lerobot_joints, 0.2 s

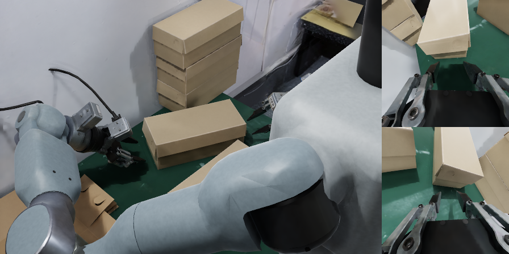R joints -122 17 52 126 15 -13 -13, 365 -256 46, 61 39 -69, 78 -41 47, 40. L joints 6 -54 35 -68 -16 -12 71, 515 22 48, -12 -73 -67, -89 38 -26, 58. Camera -171 561 888, 51 -55 -66, -73 -68 0
{"right_j1.pos": -122.2, "right_j2.pos": 16.9, "right_j3.pos": 52.0, "right_j4.pos": 126.3, "right_j5.pos": 14.9, "right_j6.pos": -13.4, "right_j7.pos": -12.6, "right_grip.pos": 39, "left_j1.pos": 6.4, "left_j2.pos": -54.2, "left_j3.pos": 34.9, "left_j4.pos": -68.3, "left_j5.pos": -16.2, "left_j6.pos": -11.8, "left_j7.pos": 70.6, "left_grip.pos": 57}

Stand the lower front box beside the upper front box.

{"right_j1.pos": -120.8, "right_j2.pos": 15.4, "right_j3.pos": 50.6, "right_j4.pos": 125.1, "right_j5.pos": 16.0, "right_j6.pos": -12.8, "right_j7.pos": -12.0, "right_grip.pos": 39, "left_j1.pos": 5.3, "left_j2.pos": -56.5, "left_j3.pos": 35.2, "left_j4.pos": -64.4, "left_j5.pos": -16.1, "left_j6.pos": -14.2, "left_j7.pos": 72.2, "left_grip.pos": 57}
